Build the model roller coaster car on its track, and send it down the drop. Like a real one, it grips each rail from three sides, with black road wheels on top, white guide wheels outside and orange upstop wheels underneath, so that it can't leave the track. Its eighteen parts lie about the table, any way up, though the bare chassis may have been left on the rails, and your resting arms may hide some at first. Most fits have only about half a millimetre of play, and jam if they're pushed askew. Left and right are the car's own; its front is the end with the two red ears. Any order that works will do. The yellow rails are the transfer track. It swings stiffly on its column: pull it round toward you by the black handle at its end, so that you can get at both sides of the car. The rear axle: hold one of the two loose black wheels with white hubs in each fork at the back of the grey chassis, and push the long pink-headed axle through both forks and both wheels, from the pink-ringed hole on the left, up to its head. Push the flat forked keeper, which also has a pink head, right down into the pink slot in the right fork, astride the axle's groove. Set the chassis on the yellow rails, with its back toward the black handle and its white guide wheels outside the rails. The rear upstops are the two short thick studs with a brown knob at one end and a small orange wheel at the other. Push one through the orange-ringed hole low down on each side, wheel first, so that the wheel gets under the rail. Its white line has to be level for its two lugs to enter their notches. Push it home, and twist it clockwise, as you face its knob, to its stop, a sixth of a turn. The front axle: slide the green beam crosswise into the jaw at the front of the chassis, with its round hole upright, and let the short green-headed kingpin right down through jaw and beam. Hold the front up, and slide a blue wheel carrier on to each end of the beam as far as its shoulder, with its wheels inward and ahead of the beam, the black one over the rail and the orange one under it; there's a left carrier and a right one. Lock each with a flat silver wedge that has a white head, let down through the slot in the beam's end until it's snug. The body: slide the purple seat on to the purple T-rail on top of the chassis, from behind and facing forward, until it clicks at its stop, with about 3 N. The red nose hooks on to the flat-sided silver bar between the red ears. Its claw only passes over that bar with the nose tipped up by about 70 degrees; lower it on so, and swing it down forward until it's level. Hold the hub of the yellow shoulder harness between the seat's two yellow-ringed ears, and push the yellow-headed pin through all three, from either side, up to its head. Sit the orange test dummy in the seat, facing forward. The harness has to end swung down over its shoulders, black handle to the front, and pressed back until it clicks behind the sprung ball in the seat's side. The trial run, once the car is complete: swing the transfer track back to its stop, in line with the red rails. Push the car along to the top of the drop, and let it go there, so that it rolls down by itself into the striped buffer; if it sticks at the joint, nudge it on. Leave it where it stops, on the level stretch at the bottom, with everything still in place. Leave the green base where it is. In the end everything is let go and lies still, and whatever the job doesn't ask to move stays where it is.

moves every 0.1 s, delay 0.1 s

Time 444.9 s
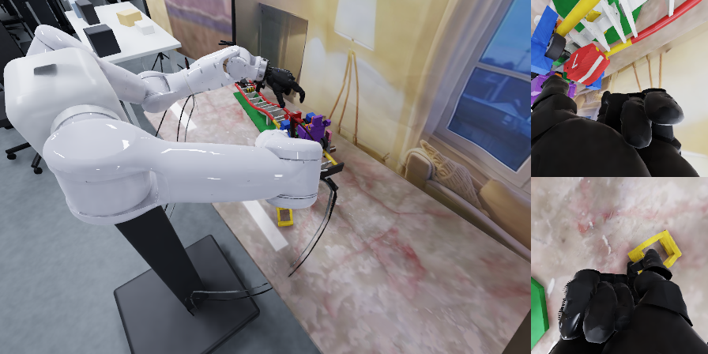C548 R515685381531563429504424435017e512583325 L524635464531572438590498543058e404614446

R500501499500500500515
R500500499500500500508
hold
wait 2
R493497503500500500506
R487494506500500500506
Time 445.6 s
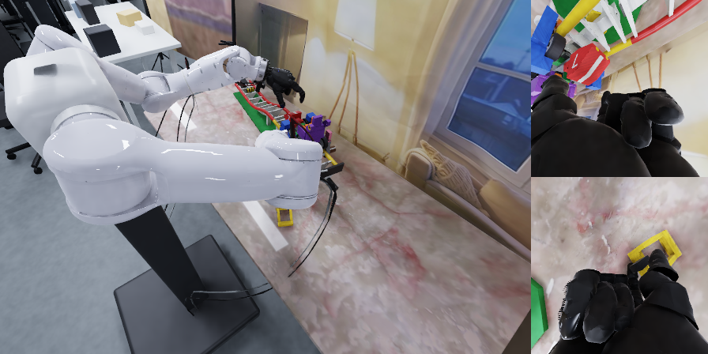C548 R515685381531563429504424435027e512583325 L524635464531572438590498543058e404614446

R489494508
R491494508
R491494507
R490495507
R492495506
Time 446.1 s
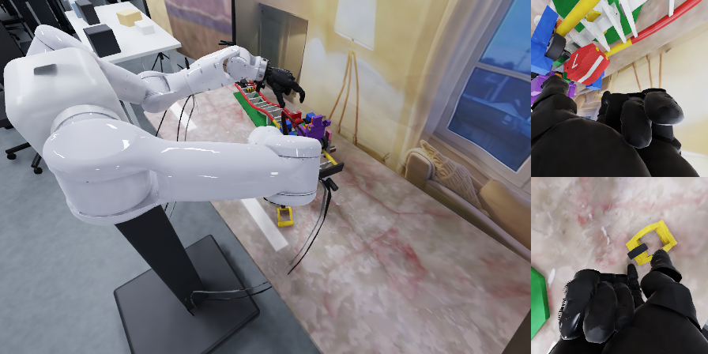C548 R510683383531563429504424435030e511583327 L524635464531572438590498543058e404614446

R493496506
R493496506
R493496506
R494496505
R497497504
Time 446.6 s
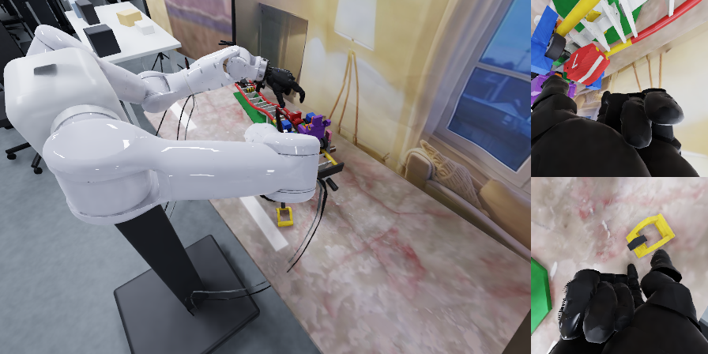C548 R507681385531563429504424435030e511582328 L524635464531572438590498543058e404614446

R499498503
R499498503
R499498503
R500498502
hold
hold
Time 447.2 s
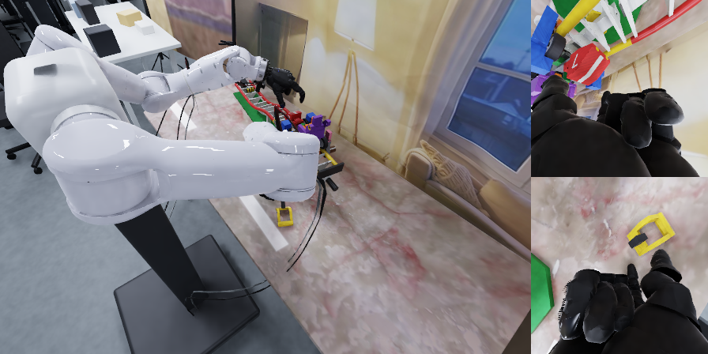C548 R506681385532563429504424435030e511582328 L524635464531572438590498543058e404614446

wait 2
R498489503505506500500
R497479505509513500500
R497474506511515500500
R497474506511515499500
R497476504511515499500
R497477503512514500500
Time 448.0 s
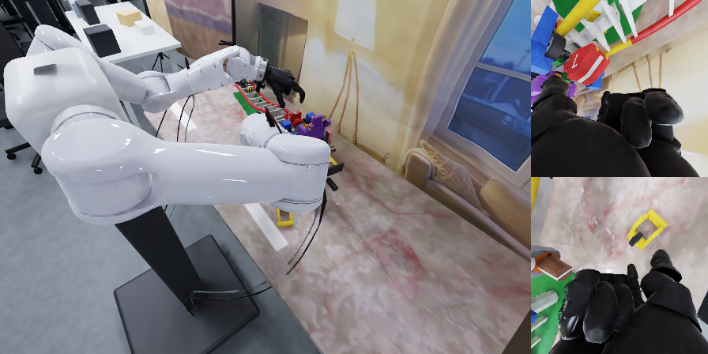C548 R505670388515574435486436424030e513579320 L524635464531572438590498543058e404614446

R498480501511514500496
R498482500511515500500
R498485498511515500500e500504475
R498487496511515500500
R498489495511515500500
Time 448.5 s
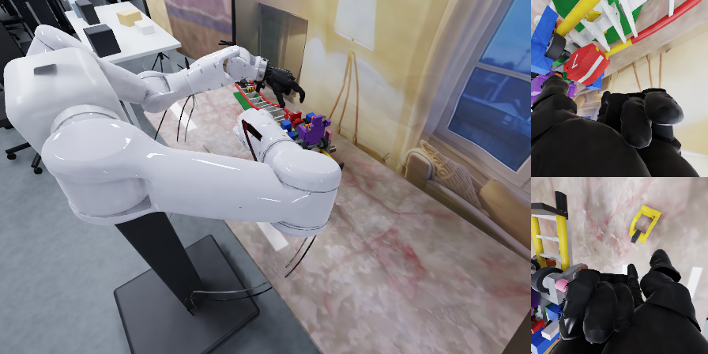C548 R504661388500587450463453420030e514578308 L524635464531572438590498543058e404614446

R499490495511514500500
R499492495511514500500
R499494495511514500500
R498497495511514500500
R498500495510515501500
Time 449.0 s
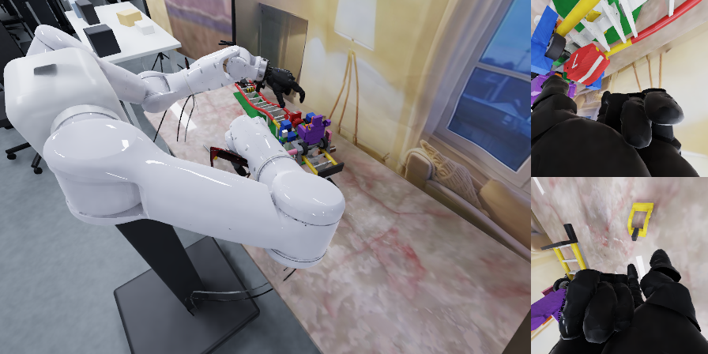C548 R504656387489595471441470425030e513580298 L524635464531572438590498543058e404614446

R498503495510515501500
R499505496511515500500
R497508495511514500500
R497509494510514500500
R497511494509515501500
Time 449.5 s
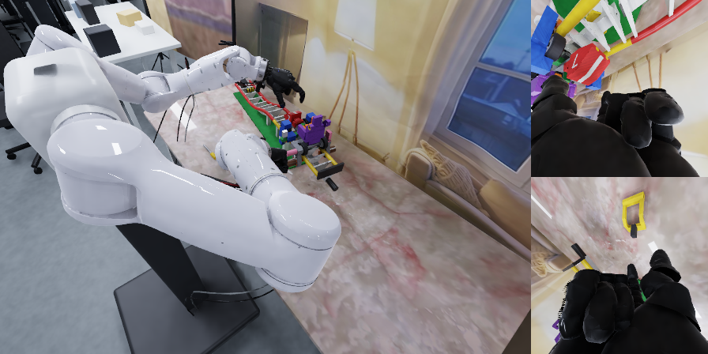C548 R505656386485599496422485440030e510584291 L524635464531572438590498543058e404614446

R497511495510514501500e490522490
R496511495510514500500e488526489
R496512494510515501500
R496512495510515502500
R497512495511515501500
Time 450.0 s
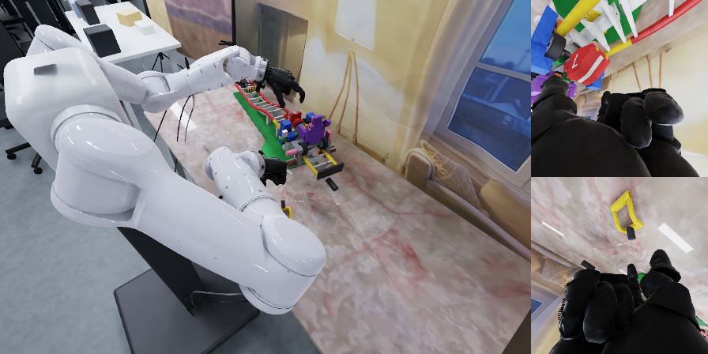C548 R505660384488597519408497461030e504595286 L524635464531572438590498543058e404614446

R502519490511516503500
R507525486510517504500
R514522485506512502500e459528482
R512519486503507502500
R512514490502505501500
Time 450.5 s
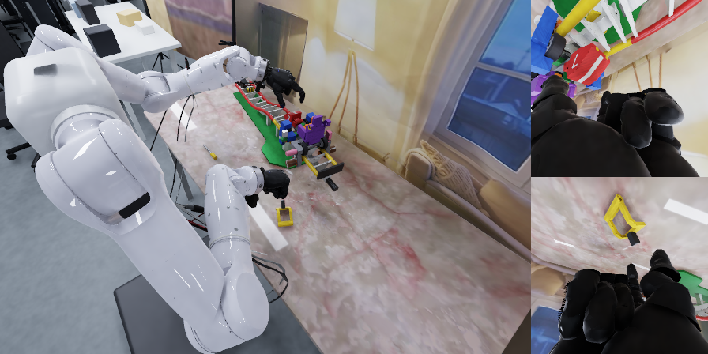C548 R510667381494592538401500483030e484615277 L524635464531572438590498543058e404614446

R509511493501503500500
R508508494501502500500e479512495
R506507495e476514496
R504508494500503501500
R505507495500503500500
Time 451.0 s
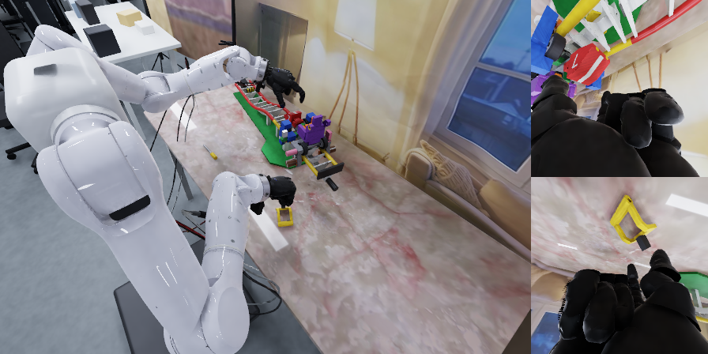C548 R514670378495591541401501487030e476619274 L524635464531572438590498543058e404614446

R505506497e483509499
R505506497501501500500e478511499
R502506496
R500504497
R499502499
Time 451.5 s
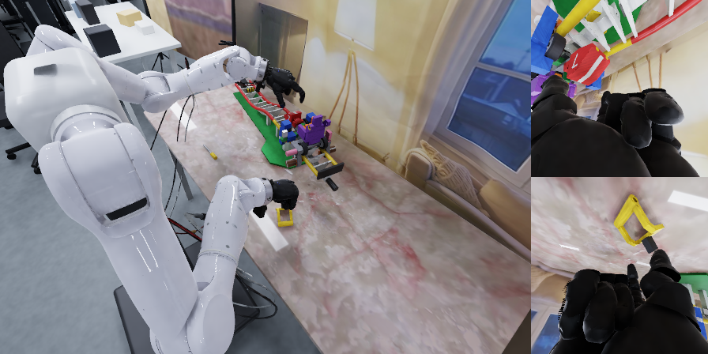C548 R516672377497591542401501490030e470622273 L524635464531572438590498543058e404614446

R499502500
R499502500
R499502500
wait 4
R499510505
R499518509
R498519509
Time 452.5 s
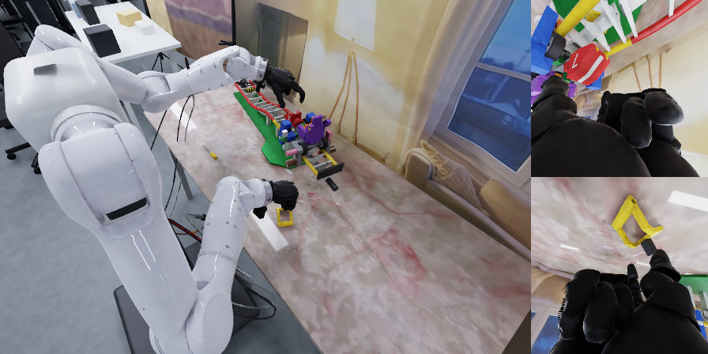C548 R516676378497591542401501490030e468624275 L524635464531572438590498543058e404614446

R499510505e483511508
R499508505499499501500e481511508
R500511503
R501510503
R500507503
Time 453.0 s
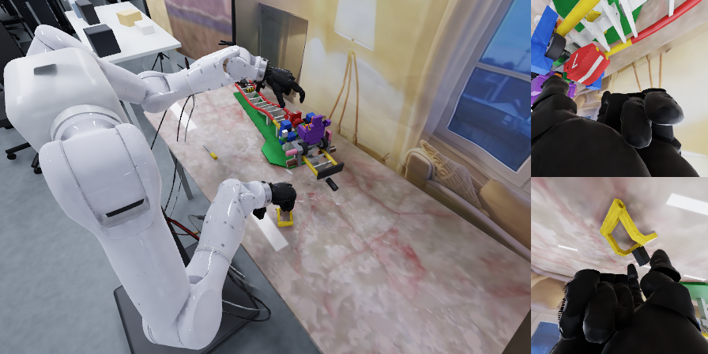C548 R516681381495591541401500489029e463628279 L524635464531572438590498543058e404614446

R500505503e490506505
R500505503500500500492e488506506
R500507502500501500492
R500507502
R500505502
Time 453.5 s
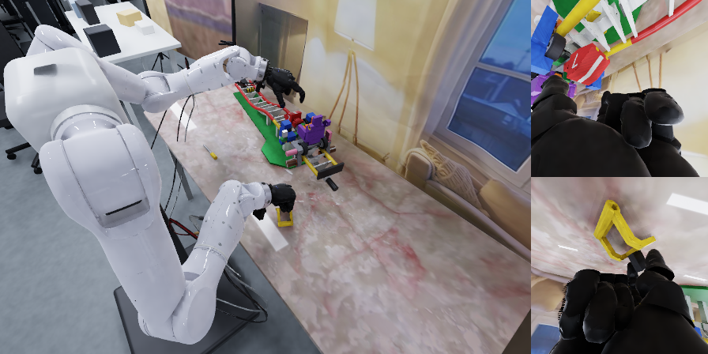C548 R515684382496591541401500489021e459631282 L524635464531572438590498543058e404614446

R500501502500500500480
R500499501500500500480
R500499501500500500494e496501501
R500499501500500500494e496501501
R501500500501500500494
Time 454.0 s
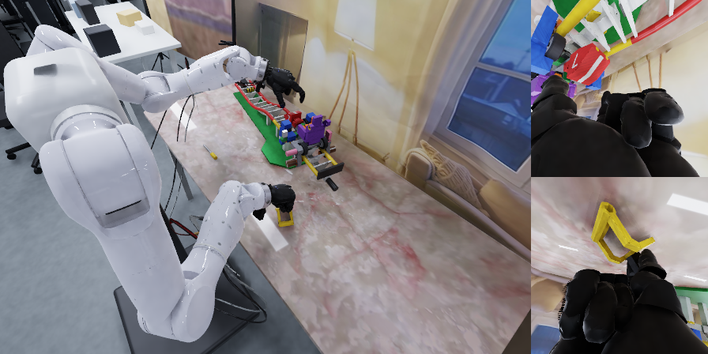C548 R515685383496591541401500489009e459631282 L524635464531572438590498543058e404614446

hold
hold
hold
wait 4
R501485499 L486501496505499504494
R502470498499499500494 L471503492511498507494
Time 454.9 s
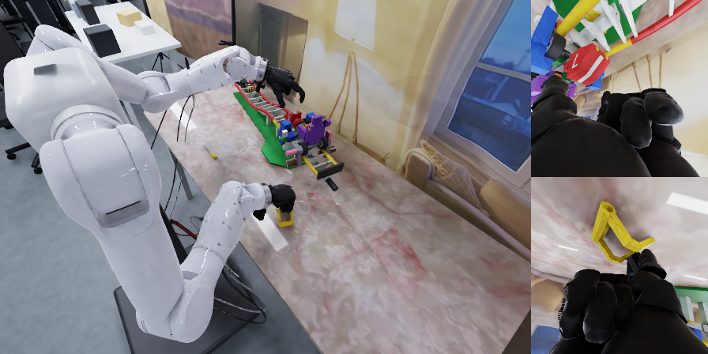C548 R515685382496591541401500489009e459631282 L523635464531573439590498543058e403614446

R504468500 L473503490511499506500
R506467502499498498494 L476504489509500505494
R507465501498498499494 L475504491510499505494
R509460503498497498494e512497501 L473505491511499506500
R507472503e506499502 L482504492507500504500
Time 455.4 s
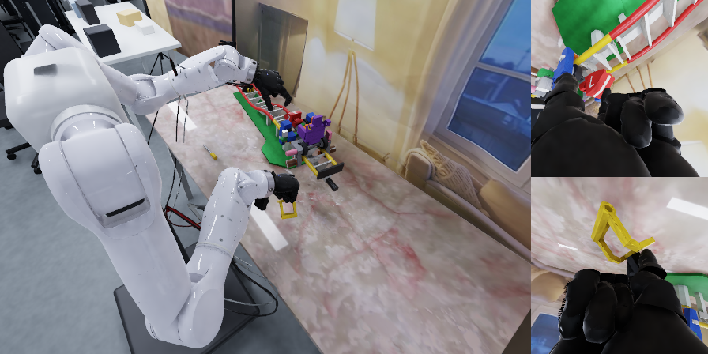C548 R517669382495593537401500486009e464628280 L510636460524586455589499546048e392617447

R506472502500499499494 L482503492507500504494
R506468501498498500494 L476504493509498506494
R511459503498497498494 L474504490510499506500
R508471503499498498494 L482503492507500504500
R507471502500498498494 L482504492507500504500
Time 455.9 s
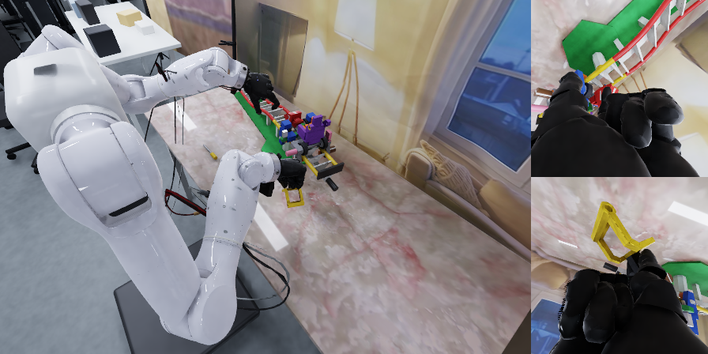C548 R520655382494594534402500482009e470627281 L499637457517594469588500548042e385618448

R506467501498498499494 L477506492509498505500
R510459502498498498494 L473508489510499506500
R507471502500498498494 L482506491506500505500
R507472505499498498494 L482510492507500505492
R507469507497497499494 L477514494510498505492
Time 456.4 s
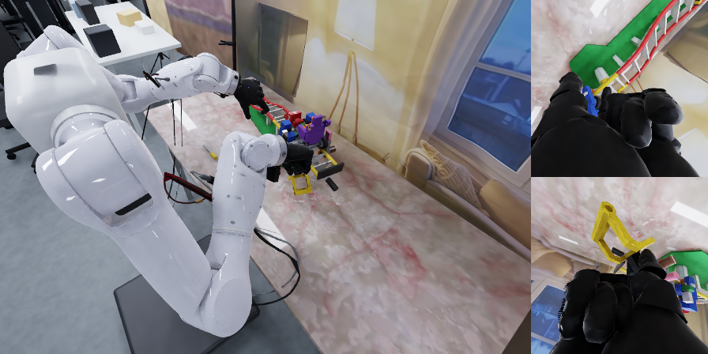C548 R524641382495595530402501479009e478624285 L489640454509598484586500550039e379618449

R509460511499497498494 L472519489510499506500
R506472507 L481513491506500505500
R506476514499498498494 L482517491505500505500
R506476521497496499494 L478522493508499505500
R508471527498496499494 L473529489509499507500
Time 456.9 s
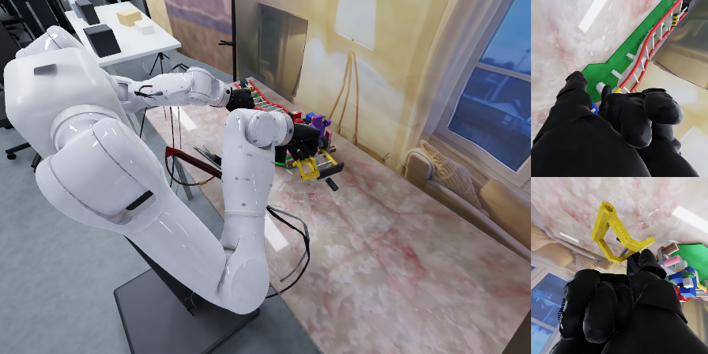C548 R527628387495597525403501475009e486622294 L479647452501600500585499553034e373618448

R506480518 L481521491506499505500
R506484522498498499494 L482521491505500504500
R506486528496497499494 L477523493508499505500
R507482534497496498494 L472530490509499507500
R505487523499498499494 L482521491505500505500
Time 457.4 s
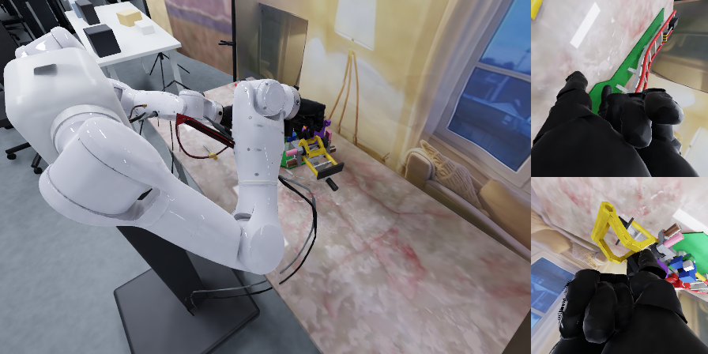C548 R531618401495598519405502470009e494618311 L467659448492598517584497555034e367620445

R504488523498498499494 L481522492505499505500
R506487529497497499494 L478523494509498505500
R507483534497497499494 L473531489508499508500
R505488523 L481522491505499505500
R504489523498498499494 L481522492506499505500
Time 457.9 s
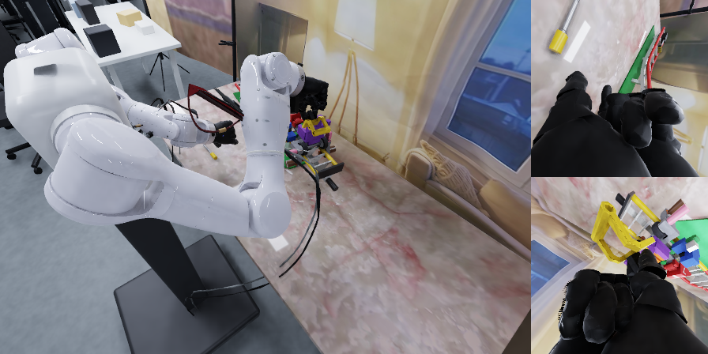C548 R534612412496599516406501467009e497612325 L458669445484595528582497556034e364622442

R505489529497497499494 L478525492508499506500
R505486534497497499494 L473531490508499507500
R504490523e506482518 L481521493505499505500e492509484
R503502519499498499494e503489511 L491511495501499503500e493507487
R504510519 L498503498
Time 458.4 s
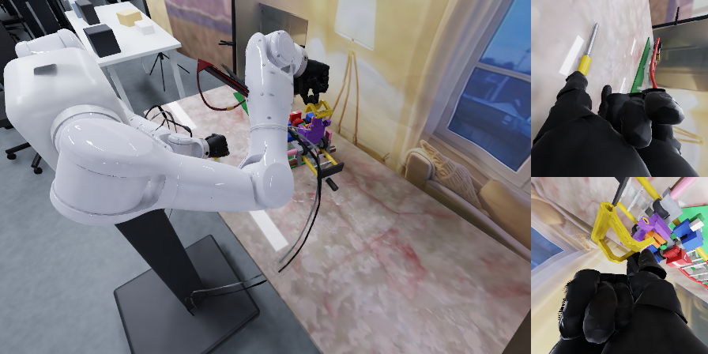C548 R536608425497599512407501463009e498605336 L448679442476589538582497558034e361625437

R501513519
R500508512
R500508508
R501509507
R499510506
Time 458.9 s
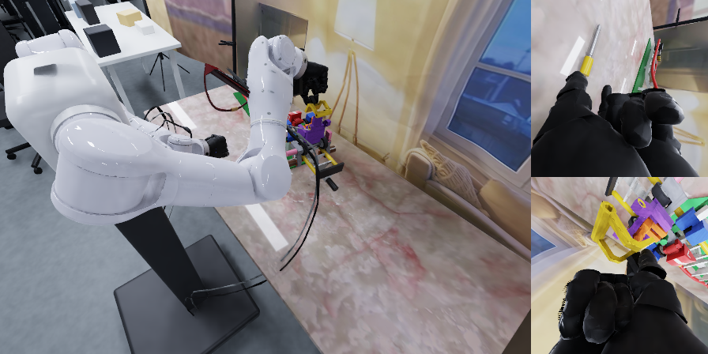C548 R537612432497599511407502462009e497604340 L448679442476589538581497558034e361626435

R499509505 Le495502494
R499507505 Le495503493
R500507504
R500507504
R499507504
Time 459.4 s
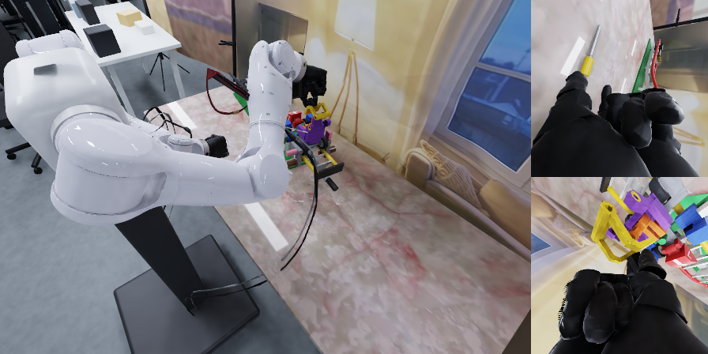C548 R537616434497599511407502462009e496605341 L448679442475589538581498558034e360626434

R499505503
R499502501
hold
hold
hold
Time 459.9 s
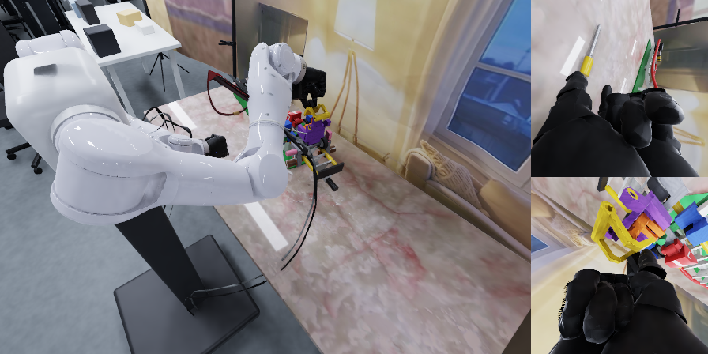C548 R537618435497599511407502462009e495605341 L448679442476589538581497558034e360626433

L497509505500501500500
L494517508500502499500
L491519510
L493516507500501501500
L495512506
L496507504
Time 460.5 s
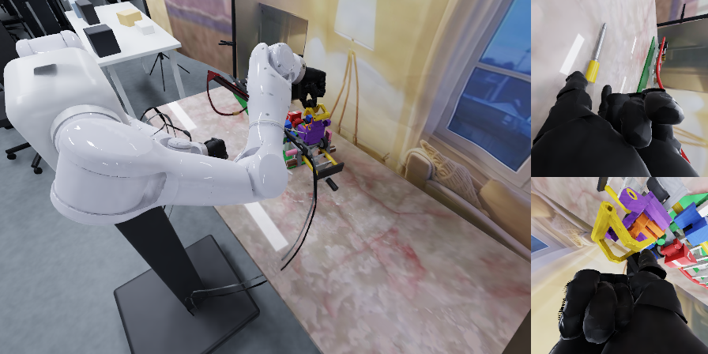C548 R537618435497599511407502462009e495605341 L446686445477590538583497556034e358625434

L496506503501500500492
L497507503500500500492
L496508503
L497507503
L497507503
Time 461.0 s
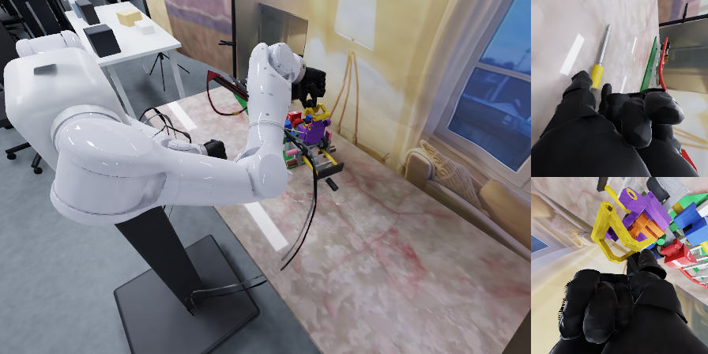C548 R537618435497599511407502462009e495605341 L445690447477589538583497556026e357625434

L497505502
L498503501500500500493
L499502501500500500493
L499502501500500500486
L499501500500500500488
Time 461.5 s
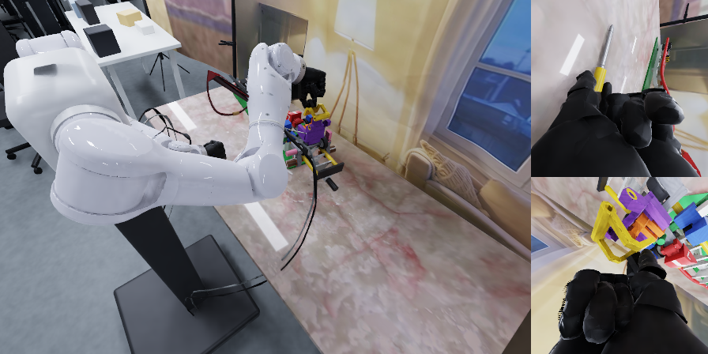C548 R537618435497599511407502462009e495605341 L445691448477589539583497556016e357625434

L499500500500500500495
L499500500500500500495
L499500500500500500495
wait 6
L499489502500504500490
L498478504500507501490
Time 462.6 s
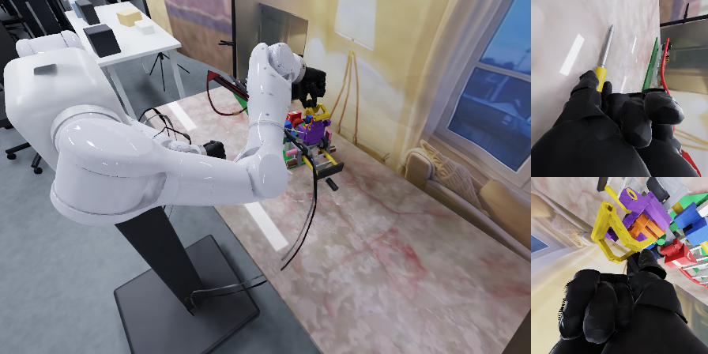C548 R537618435497599511407502462009e495605341 L444690448478590539584497554014e355622436

L496484510501513500490
L495493516501517499490
L489499520501517501490
L491499518501518501490
L491499518501518501490
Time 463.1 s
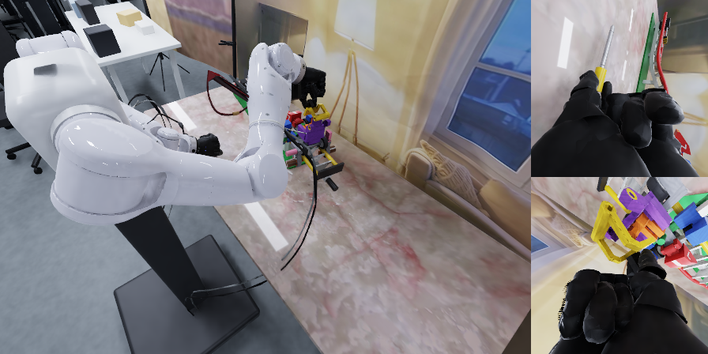C548 R537618435497599511407502462009e495605341 L442686453489589543595497531014e348611445

L490500519501518501490
L490500520501517501490
L489500521502517502490
L490499521502517501490
L490499522501517501490
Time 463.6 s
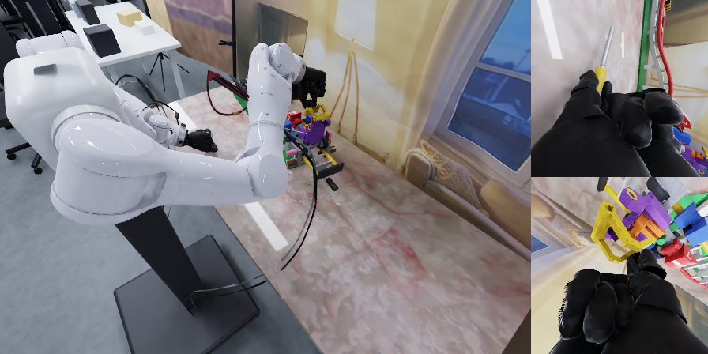C548 R537618435497599511407502462009e495605341 L438686462505589545600497494014e342594453

L490500522501517501490
L491499523502517500490
L492499523502517500490
L492499524502517501490
L493498525502517501490
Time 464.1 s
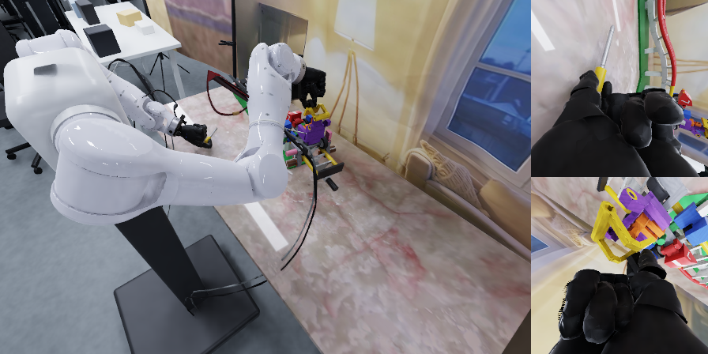C548 R537618435497599511407502462009e495605341 L433686469517589541594498465014e341586456

L493498525502517500490
L493498525502517500490
L493498524502517500490
L495497522502515499490
L497498520501512500490
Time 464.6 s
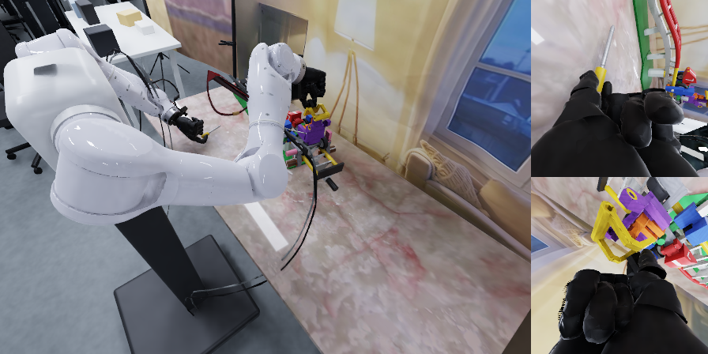C548 R537618435497599511407502462009e495605341 L429686478529589534577499436014e343587457

L498499516501509500490
L501498512501505499490
L501498509501504499490
L500498508501506499490
L499498510501507500490
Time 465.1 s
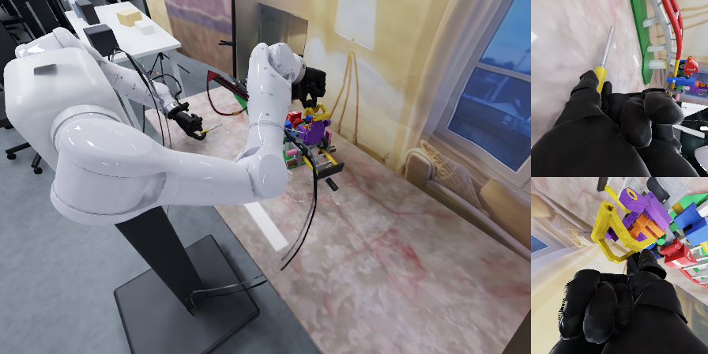C548 R537618435497599511407502462009e495605341 L427686482534589530566500425014e346591457

L500499511501506500490
L501498511501506499490
L501498508500504499490
L502498506
L502499502
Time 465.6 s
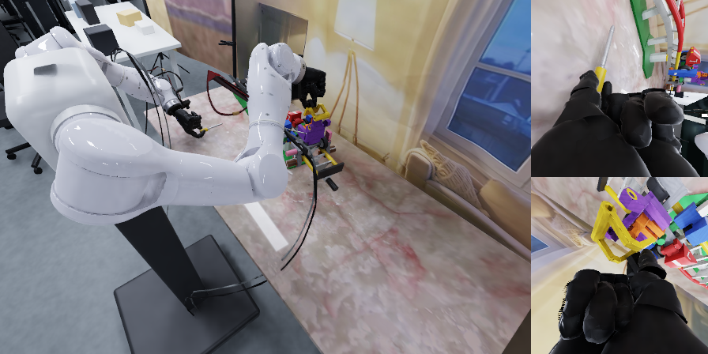C548 R537618435497599511407502462009e495605341 L426686486537589527558500419014e349594458

L502499501
L502499501
L502499501
hold
hold
hold
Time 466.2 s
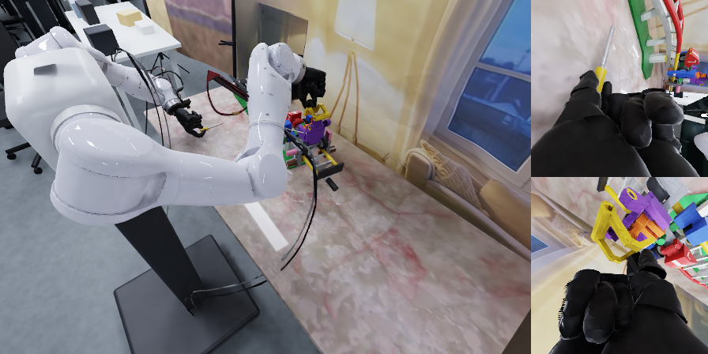C548 R537618435497599511407502462009e495605341 L426686486537589527558500419014e349594457

hold
L500503500504496497490
L500507499507493493490
L496507494503496496490
L495508494503497497490
L498507498506495494490
L497508495504496496490
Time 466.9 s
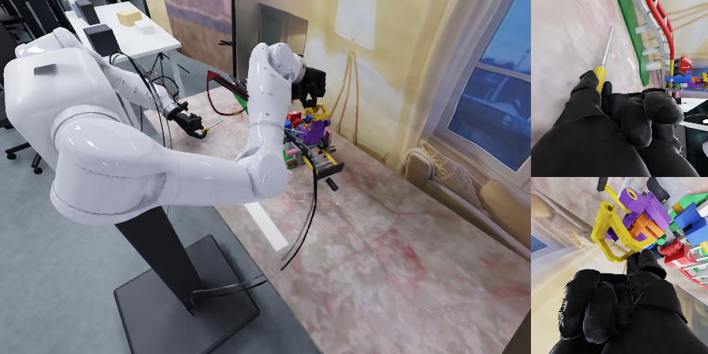C548 R537618435497599511407502462009e495605341 L427687487543581539566501425014e347594456

L496509494
L498508496
L498506498
L498503499
L499502499
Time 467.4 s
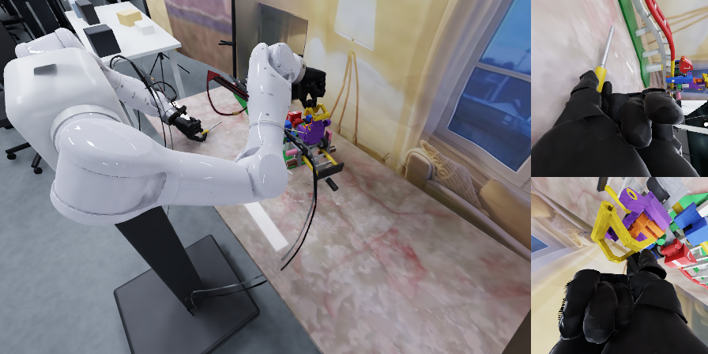C548 R537618435497599511407502462009e495605341 L427690486544579542568501427014e347595455

L499502498
L499501498
L499501499
L499501498
L499501499
L499501499
L499501499
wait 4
L499501499499500500514
L499501499499500500514
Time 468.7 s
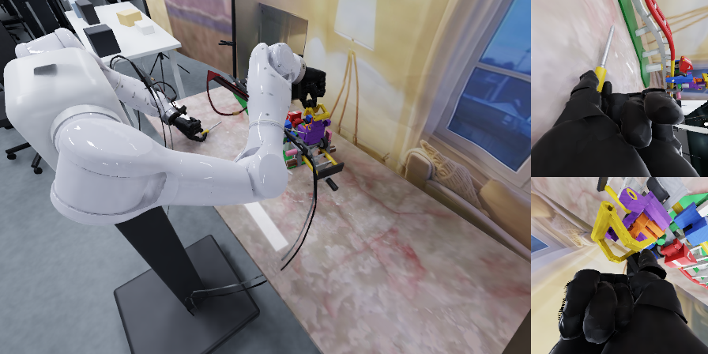C548 R537618435497599511407502462009e495605341 L426690486544580542568501427014e347595455

L500501500500500500508
hold
L500502499
L500502499
L500502498
L496495495500500500506
L493488492500500500506
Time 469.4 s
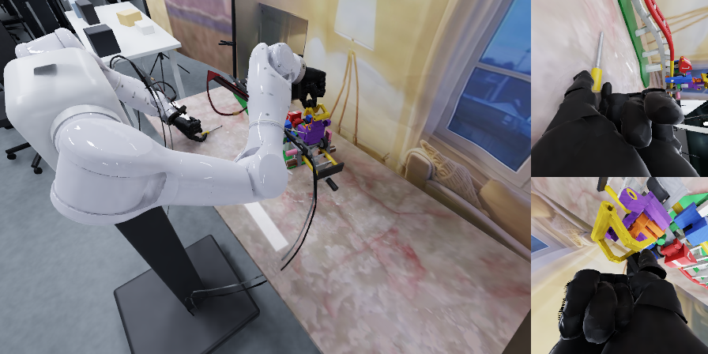C548 R537618435497599511407502462009e495605341 L426690485544580542568501427025e346593456

L489479489500500500506
L488472489
L492481492
L499492497
L502497501
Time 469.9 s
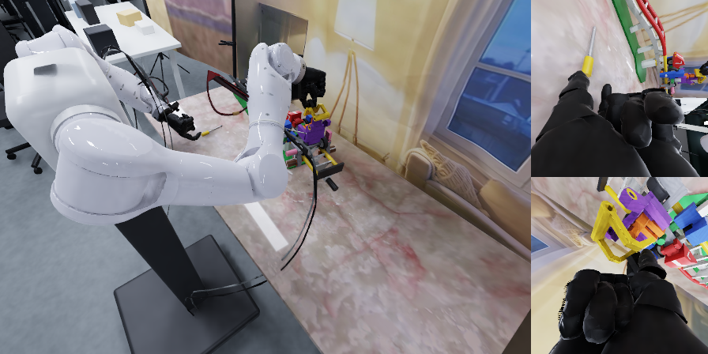C548 R537618435497599511407502462009e495605341 L421682481543580541568502426030e341583457

L502497503
L502497503
L503497503
L502497503
L502497502
L501498501
